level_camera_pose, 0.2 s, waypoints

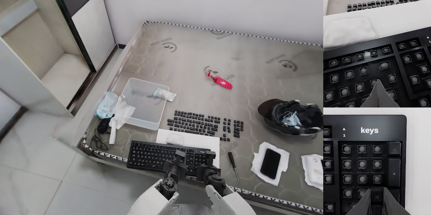R 219 834 171, 6 86 50, 99 0 -12, 16. L 91 836 216, 30 62 73, 92 0 -38, 0. Base. Camera 970, 1 84 54, 100 -1 0
R555708293506586550599500488016 L523709304530562573592500462000 B500500500

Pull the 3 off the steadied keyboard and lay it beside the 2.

R555708293506586551599500487012 L523710304529563572592501462000
